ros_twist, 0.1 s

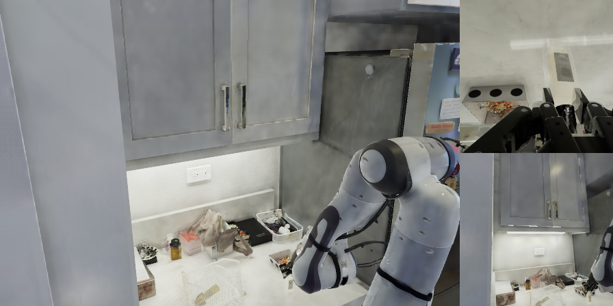R 423 -88 77, 57 -10 -82, 20 98 2, 27. Camera -325 714 851, 77 -56 -30, -59 -81 0

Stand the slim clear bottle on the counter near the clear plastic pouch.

twist: {linear: {x: 0.001, y: 0.003, z: 0.007}, angular: {x: 0.03, y: -0.01, z: -0.03}}
gripper: {position: 0.006}
